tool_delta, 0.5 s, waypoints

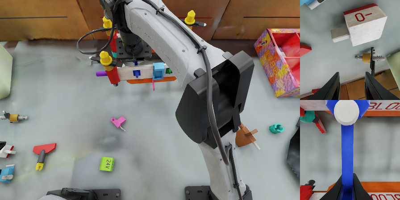R -49 410 353, -1 96 27, 100 -1 8, 10. L -474 466 76, -5 83 55, -93 -24 27, 36. Camera 553, 0 90 43, 100 0 0

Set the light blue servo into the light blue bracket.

R500502499499499501490 L557487479505505469501
